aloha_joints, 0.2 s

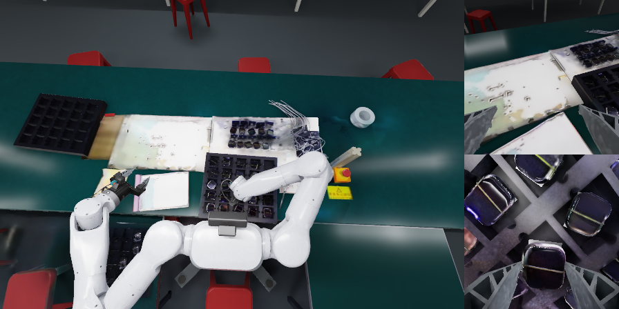R joints 4 -63 -40 -127 139 26 -53, 203 -53 77, 0 0 -100, 73 -68 0, 42. L joints -1 55 6 -127 -63 24 -45, 247 403 316, 75 -32 -59, -37 -93 3, 83. Camera 41 -3 1231, 33 0 -94, 4 -100 1
[-0.012, 0.967, 0.102, -2.217, -1.105, 0.412, -0.783, 1.00, 0.065, -1.108, -0.704, -2.212, 2.433, 0.458, -0.926, 0.50]

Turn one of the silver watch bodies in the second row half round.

[-0.012, 0.967, 0.102, -2.217, -1.105, 0.412, -0.783, 1.00, 0.122, -1.116, -0.706, -2.239, 2.264, 0.658, -0.810, 0.38]
